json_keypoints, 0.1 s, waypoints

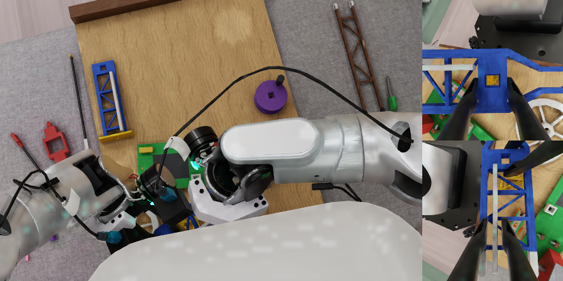R 183 4 161, -35 20 -91, 92 28 -29, 14. L 166 77 110, -58 -52 -63, -38 86 -35, 28. Camera 163 17 781, 19 -4 -98, -20 -98 0
{"right": {"points": [225.0, -20.2, 270.8, 167.4, -0.6, 166.0, 198.2, 8.9, 156.2]}, "left": {"points": [236.1, 138.7, 185.0, 157.2, 97.1, 101.3, 175.3, 56.3, 118.1]}}

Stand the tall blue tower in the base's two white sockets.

{"right": {"points": [229.6, -25.4, 282.6, 172.2, -5.7, 177.8, 202.7, 3.6, 168.1]}, "left": {"points": [236.8, 138.5, 185.3, 162.8, 85.2, 106.7, 170.4, 68.1, 113.7]}}
